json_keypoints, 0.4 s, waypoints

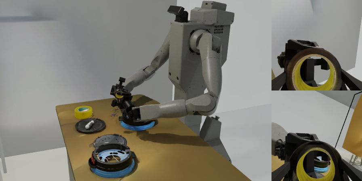R 561 42 236, 17 95 28, 92 -25 31, 66. L 564 56 230, 17 -93 34, -24 29 93, 66. Camera 1059 1696 882, -33 -88 -34, -94 35 0
{"right": {"points": [540.7, -71.2, 202.7, 521.3, 53.3, 222.4, 600.5, 31.3, 249.3]}, "left": {"points": [544.1, 167.5, 189.9, 554.0, 69.0, 270.1, 574.2, 43.7, 190.6]}}

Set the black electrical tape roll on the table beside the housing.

{"right": {"points": [540.5, -71.4, 202.7, 539.9, 48.0, 228.7, 581.7, 36.3, 242.8]}, "left": {"points": [544.2, 167.6, 189.9, 558.1, 63.9, 254.0, 570.1, 48.8, 206.7]}}
